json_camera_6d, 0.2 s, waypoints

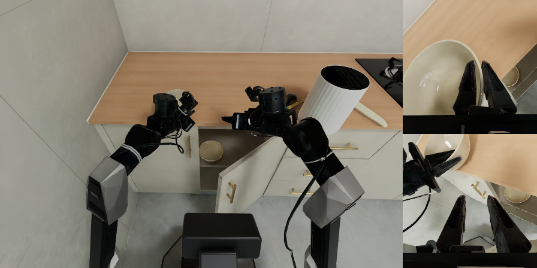R 88 -50 645, -63 -16 76, 77 -4 64, 32. L -39 -87 728, 45 -38 81, 69 72 -4, 12. Camera 753, -1 -66 -75
{"right": {"position": [0.088, -0.050, 0.645], "rotation": [0.071, -0.986, -0.148, 0.771, -0.040, 0.635], "gripper": 0.032}, "left": {"position": [-0.039, -0.087, 0.728], "rotation": [0.567, -0.575, -0.589, 0.689, 0.723, -0.042], "gripper": 0.012}}

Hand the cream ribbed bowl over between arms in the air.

{"right": {"position": [0.088, -0.050, 0.646], "rotation": [0.070, -0.987, -0.147, 0.772, -0.039, 0.635], "gripper": 0.032}, "left": {"position": [-0.047, -0.089, 0.704], "rotation": [0.568, -0.577, -0.586, 0.689, 0.724, -0.045], "gripper": 0.000}}
